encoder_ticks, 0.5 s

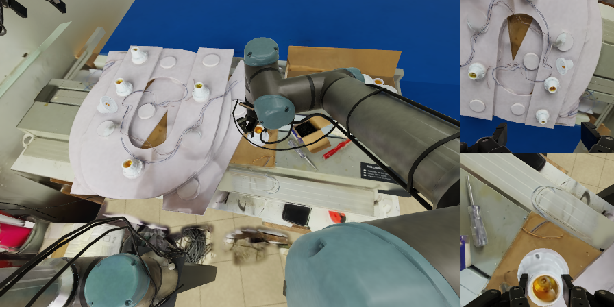R joints 108 -74 103 -119 -90 -13, 491 22 115, 0 0 -100, -52 86 0, 43. L joints 102 -93 79 -101 -90 -1, 521 526 484, 41 9 -91, -22 98 0, 88. Camera 78 -7 752, 44 15 -89, 17 -98 -8
3281,1209,3215,699,1022,1904,43,3205,991,2944,903,1027,2040,88

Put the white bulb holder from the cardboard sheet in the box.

3281,1205,3212,703,1022,1903,3,3205,991,2944,903,1027,2040,88
